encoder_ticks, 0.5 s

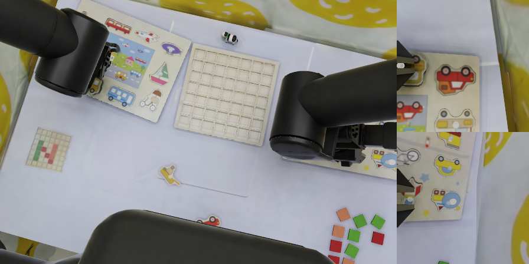R joints -100 -11 144 -108 89 -76 12, 314 -298 78, 8 -62 -78, -99 -13 0, 16. L joints -107 37 -154 -115 -132 -50 20, 317 345 35, -8 27 -96, 99 -8 -10, 7. Camera 149 20 821, 15 4 -99, 26 -97 0
907,1928,3691,816,3063,1182,2182,16,833,2474,298,743,546,1478,2276,7

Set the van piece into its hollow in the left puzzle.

907,1928,3691,816,3063,1182,2182,17,877,2463,339,729,592,1390,2175,0
